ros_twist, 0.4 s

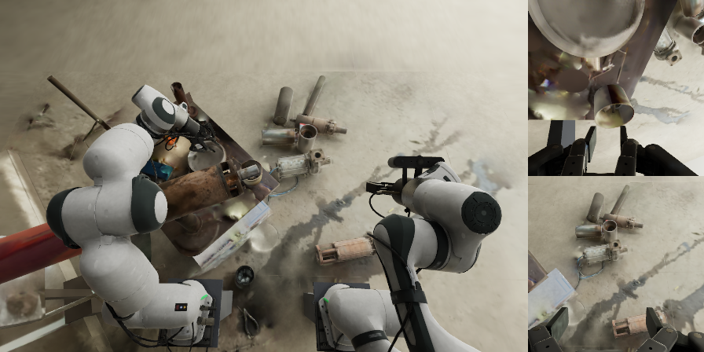R 351 -368 410, 50 0 -86, -1 -100 -1, 89. L 597 230 216, -10 -57 -81, 85 -47 23, 32. Camera 55 -12 1121, 41 2 -91, 2 -100 -2

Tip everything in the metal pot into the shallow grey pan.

right_twist: {linear: {x: 0.000, y: 0.000, z: 0.000}, angular: {x: 0.00, y: 0.00, z: 0.00}}
right_gripper: {position: 0.089}
left_twist: {linear: {x: 0.000, y: -0.228, z: -0.135}, angular: {x: -0.13, y: 0.50, z: 0.22}}
left_gripper: {position: 0.032}
